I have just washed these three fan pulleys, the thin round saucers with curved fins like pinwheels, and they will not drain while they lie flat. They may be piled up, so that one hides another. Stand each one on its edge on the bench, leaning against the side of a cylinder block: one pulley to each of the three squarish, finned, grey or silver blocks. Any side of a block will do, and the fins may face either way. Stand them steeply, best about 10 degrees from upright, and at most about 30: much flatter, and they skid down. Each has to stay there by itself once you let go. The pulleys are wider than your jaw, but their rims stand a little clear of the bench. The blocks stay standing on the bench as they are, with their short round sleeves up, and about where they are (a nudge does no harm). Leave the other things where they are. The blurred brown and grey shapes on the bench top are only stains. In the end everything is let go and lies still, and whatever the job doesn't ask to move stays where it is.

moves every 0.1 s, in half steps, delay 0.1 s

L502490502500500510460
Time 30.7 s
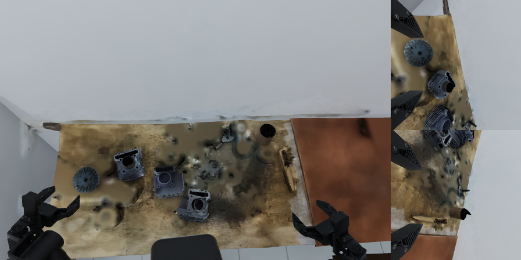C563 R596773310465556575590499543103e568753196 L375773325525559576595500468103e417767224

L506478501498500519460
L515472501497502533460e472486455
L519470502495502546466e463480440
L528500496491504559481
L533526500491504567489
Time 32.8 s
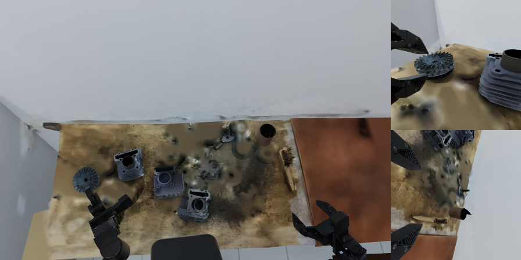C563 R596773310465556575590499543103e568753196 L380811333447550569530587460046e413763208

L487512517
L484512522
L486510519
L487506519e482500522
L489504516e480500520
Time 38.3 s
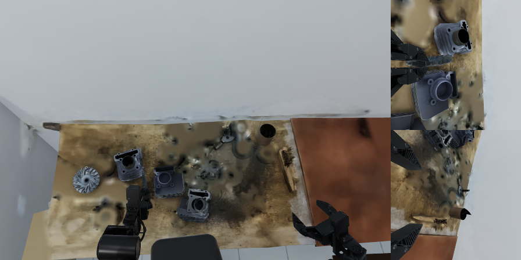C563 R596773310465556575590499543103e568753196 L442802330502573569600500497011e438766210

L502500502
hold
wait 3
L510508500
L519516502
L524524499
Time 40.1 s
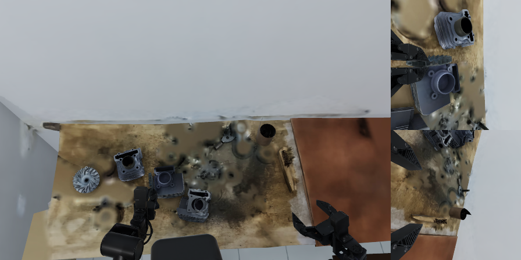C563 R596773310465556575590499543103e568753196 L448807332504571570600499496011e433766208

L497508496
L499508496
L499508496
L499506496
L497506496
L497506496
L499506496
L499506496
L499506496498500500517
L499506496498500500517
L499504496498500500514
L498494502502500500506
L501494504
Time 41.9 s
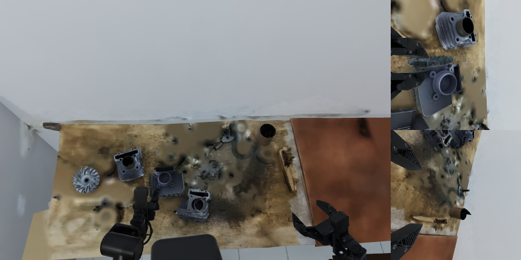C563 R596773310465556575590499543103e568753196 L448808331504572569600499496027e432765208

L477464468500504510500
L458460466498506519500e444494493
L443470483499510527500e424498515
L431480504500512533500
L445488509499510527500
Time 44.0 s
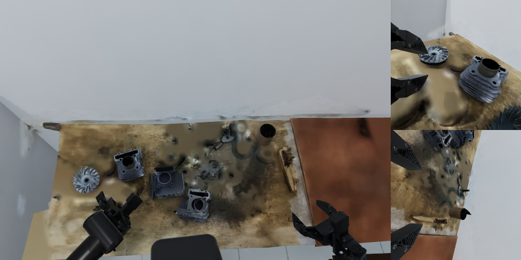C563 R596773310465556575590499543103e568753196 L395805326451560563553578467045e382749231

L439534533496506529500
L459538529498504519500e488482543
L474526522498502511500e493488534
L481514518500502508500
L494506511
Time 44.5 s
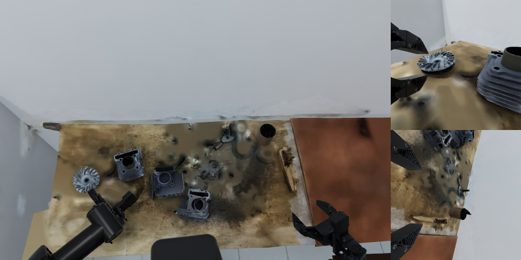C563 R596773310465556575590499543103e568753196 L382813333442551563535586463045e378744241

L498506502
hold
hold
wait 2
L495508505
L488514511
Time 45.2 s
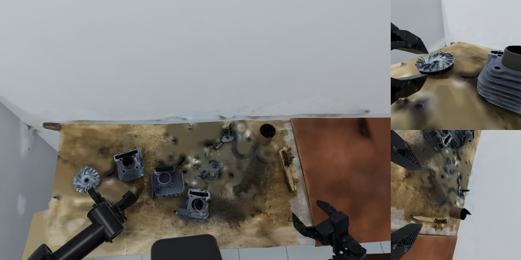C563 R596773310465556575590499543103e568753196 L381814334441550564533587463045e378744243

L483514516
L481512518
L483510518
L485508515
L486504513
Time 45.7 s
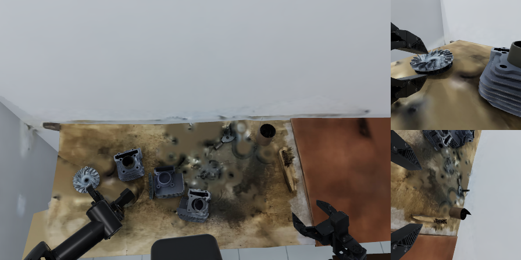C563 R596773310465556575590499543103e568753196 L378818338442550564534587463045e378743245

L488502513
L488502513
L490502510e495488515
L490502510e495488515
L488498513
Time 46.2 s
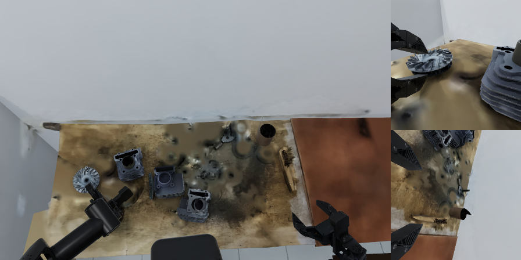C563 R596773310465556575590499543103e568753196 L376819340442550564534586463045e377742247

L491498508
L496498503
hold
hold
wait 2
L500496498505498505500
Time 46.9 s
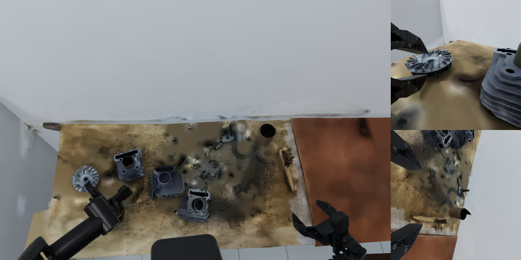C563 R596773310465556575590499543103e568753196 L375819342442550564534587463046e377741248

L503492495512498510500
L507498493513500512500
L507502493513500512500
L503504495507500507500
L503508495
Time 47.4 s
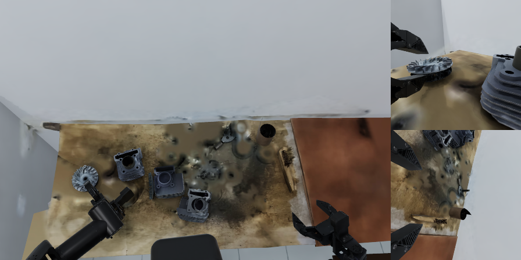C563 R596773310465556575590499543103e568753196 L375817342437538568525593472046e380745247

L498504502
L497502505
L497502505
L497500505
L498500502
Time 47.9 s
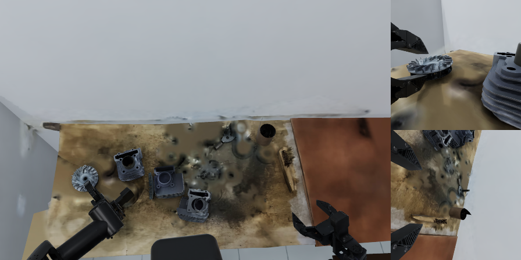C563 R596773310465556575590499543103e568753196 L374818342437537568525593472046e380745247

hold
hold
hold
L499500504493500493460
L497500505487500488460
L496486509487500488464
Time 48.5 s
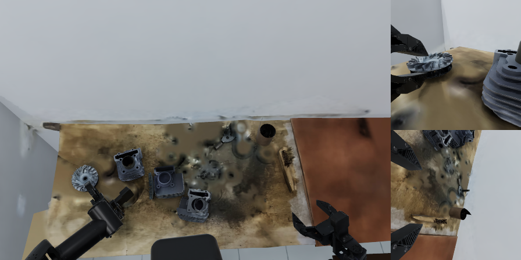C563 R596773310465556575590499543103e568753196 L374819342438542566529591469026e379744248

L495484507489500488483
L497480507492500491489
L499476504495500497489
L500484502498500498489
L500490502
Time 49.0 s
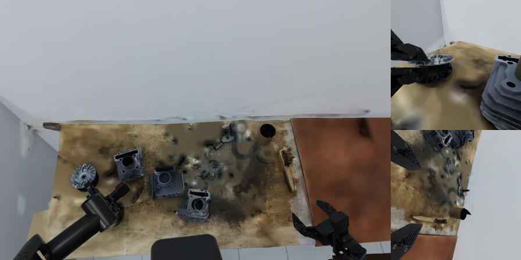C563 R596773310465556575590499543103e568753196 L373815343442552563535586462011e375739250

L500496502
hold
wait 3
L500480500
L500462500500502500490
L499432504493510493490
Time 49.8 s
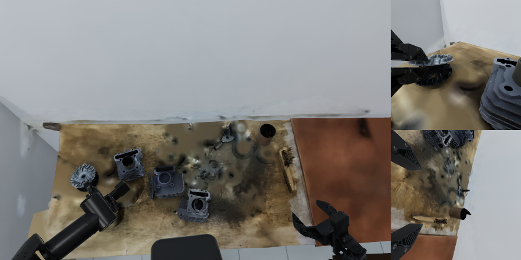C563 R596773310465556575590499543103e568753196 L373812343442552562535585461011e374735249

L498412502483516485490
L516386491475524478490
L538382474466532474490
L570422451471532475490
L591460435475526478490
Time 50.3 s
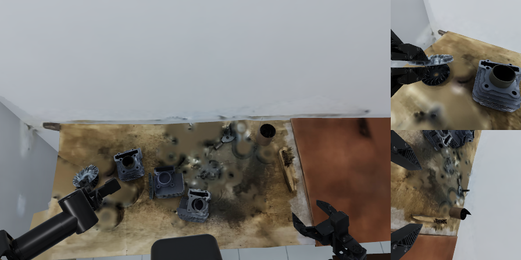C563 R596773310465556575590499543103e568753196 L382793337467576555540565435011e362713247

L612494418471526477490
L612498420471526477490
L613498422471526477490
L615498424473526477490
L623500430471528475490
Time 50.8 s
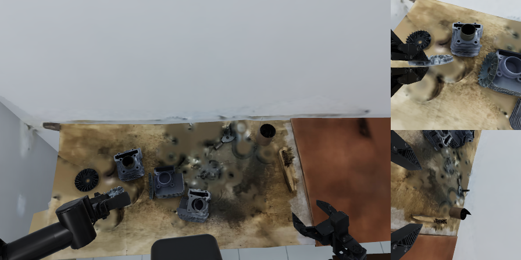C563 R596773310465556575590499543103e568753196 L410792316496593536533535413011e360705245

L627502433468528474490
L634500444468530472490
L637500450467530470490
L639500462465530470490
L642502467463532471490
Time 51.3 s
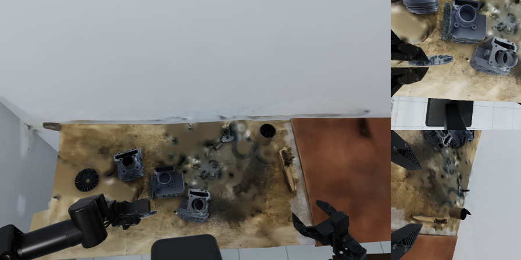C563 R596773310465556575590499543103e568753196 L439792301522597507516504401011e363711252

L642500475465532468490e560570576
L638500476465530470490e569572570
L623510483468526472490
L610516490468526474490
L571524516476520482490
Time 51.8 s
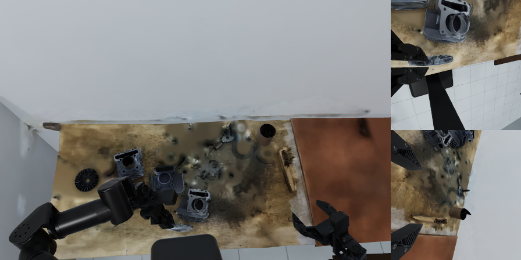C563 R596773310465556575590499543103e568753196 L473793294543585469485472405011e378727270

L546530534483514487490
L521526533488508492490
L510518520493504495490
L506508509
hold
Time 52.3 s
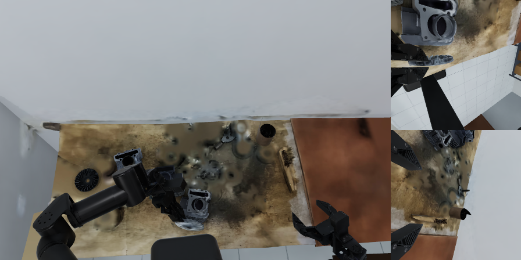C563 R596773310465556575590499543103e568753196 L483799300547574452472462412011e389733279

L501498496
hold
hold
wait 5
L502508510
L504516520
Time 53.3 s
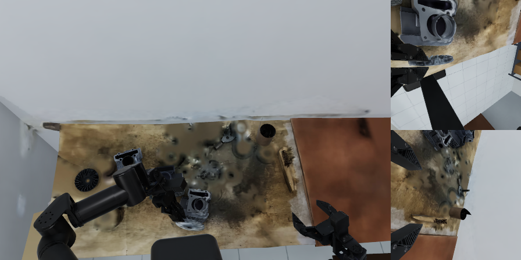C563 R596773310465556575590499543103e568753196 L484799300548574452471461412011e389733279

L505520525
L505520524500502500490
L504518518
L504516511
L503514505
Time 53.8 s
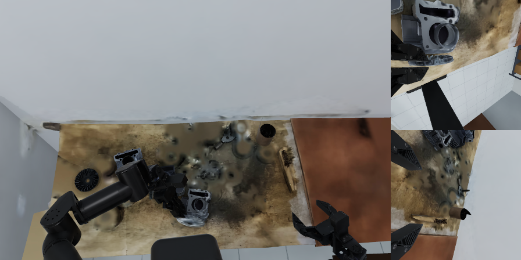C563 R596773310465556575590499543103e568753196 L484803305547573451470461413011e393734281

L500512502
L500508500
L500504500
L500504500
L500504500
L500504500
L500504500
L500504500
L500504500
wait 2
L498504500
L498504500
hold
L498504500498500500516
L498504500498500500516
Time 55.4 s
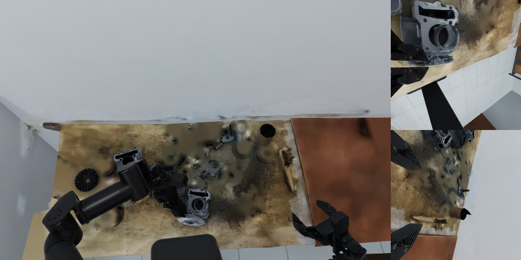C563 R596773310465556575590499543103e568753196 L485804305547573451470461413011e394735281

L498502498500498500514
L502496500500500500506
hold
hold
hold
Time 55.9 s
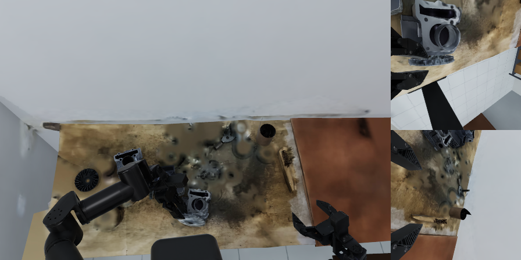C563 R596773310465556575590499543103e568753196 L485805305547573451470461413026e394735281

hold
L489484508
L481470518
L459462531509494504500
L442458534514490507500
L433470530520488510500
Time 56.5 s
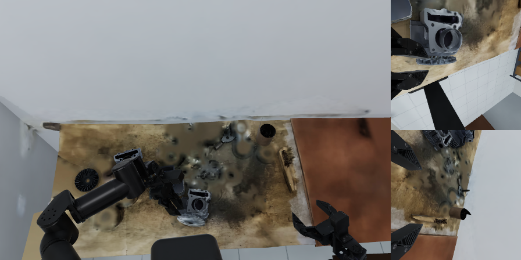C563 R596773310465556575590499543103e568753196 L479800309547575454473462412026e390732281

L433484524525486513500
L449492510519488513500
L465494507512492508500
L484496503507496503500
L493498504e498506492
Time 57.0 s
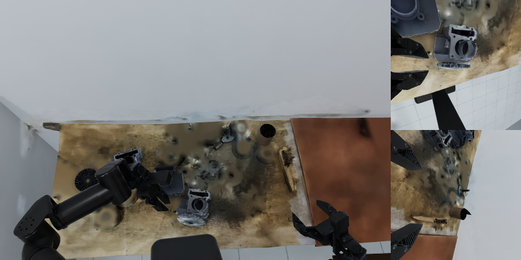C563 R596773310465556575590499543103e568753196 L467796313543585470484474405026e380726275

Le504510497
L501502496
L503502495
hold
hold
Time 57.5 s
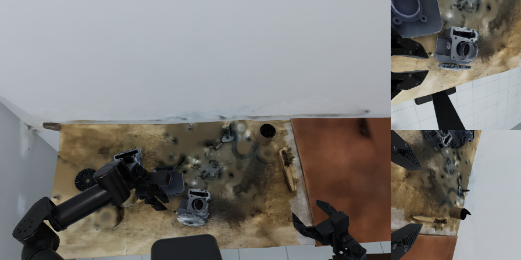C563 R596773310465556575590499543103e568753196 L466796313543585471485475404026e379726274

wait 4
L484502503505496505520
L467504507512492508520
L439508510519486514514
L418514510526480519505
L394516511533476524500
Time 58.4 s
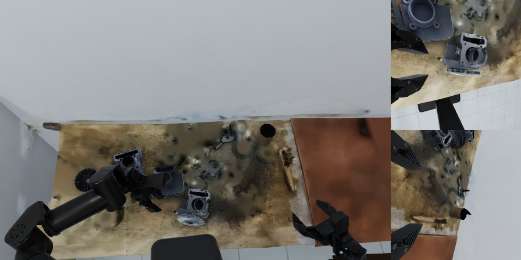C563 R596773310465556575590499543103e568753196 L458797315538591484494485401045e375724268

L376518511538472527500
L367520510541468531500
L367522507541468531500e465476415
L368522502540470529500e472480422
L367528496538468529500
